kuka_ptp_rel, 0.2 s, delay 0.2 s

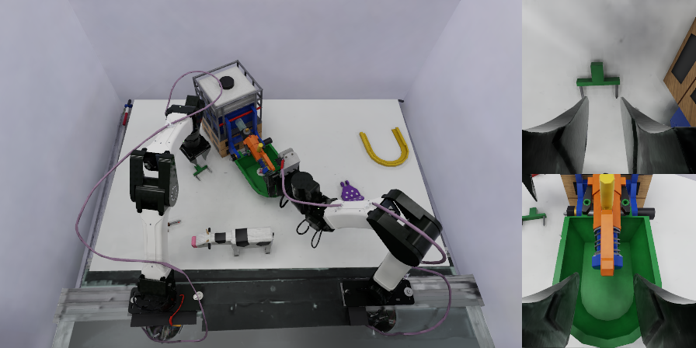R joints 45 99 40 44 15 5, 355 -13 117, 85 47 -24, 49 -87 0, 59. L joints -10 129 110 -61 -10 -48, 451 241 61, 20 14 -97, 64 -77 2, 33. Camera -169 60 981, 52 -3 -86, -3 -100 2

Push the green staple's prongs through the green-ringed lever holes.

R: GRIP(59.5)
L: PTP_REL {A1 -0.13, A2 0.29, A3 0.71, A4 -0.69, A5 -0.13, A6 -0.19}
L: GRIP(33.8)
